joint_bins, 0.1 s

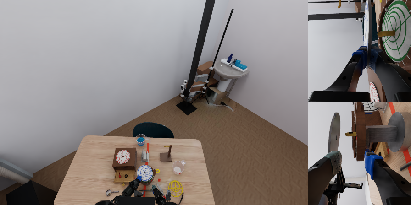R joints -31 7 -1 84 89 38 -17, 184 -69 124, 85 52 -7, -6 -4 -100, 35. L joints 14 -33 37 106 76 10 5, 231 27 173, 81 -56 -18, -14 12 -98, 4. Camera -54 -70 1204, 71 1 -71, 2 -100 1

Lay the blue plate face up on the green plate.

128 128 128 128 128 128 128 95 127 130 130 124 128 130 128 0
